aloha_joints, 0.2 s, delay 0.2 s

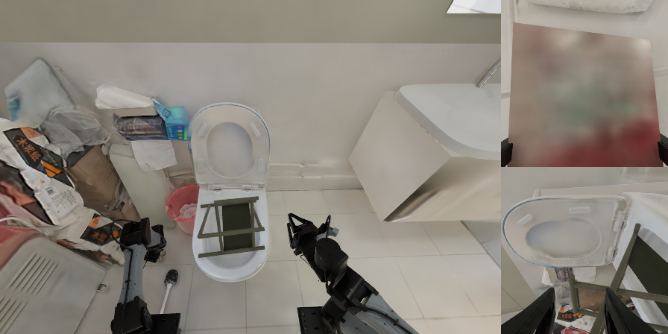R joints 38 32 27 -7 17 98, 249 -182 636, 92 33 -21, -22 0 -97, 45. L joints 19 187 104 9 -30 -60, 382 527 33, 6 56 -83, 99 -13 -1, 83. Camera -57 -24 1250, 67 -4 -74, -4 -100 1
[0.324, 3.260, 1.808, 0.160, -0.531, -1.045, 0.84, 0.658, 0.564, 0.465, -0.123, 0.302, 1.711, 0.45]

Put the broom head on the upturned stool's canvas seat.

[0.324, 3.260, 1.808, 0.160, -0.532, -1.047, 0.71, 0.658, 0.564, 0.465, -0.123, 0.302, 1.711, 0.46]
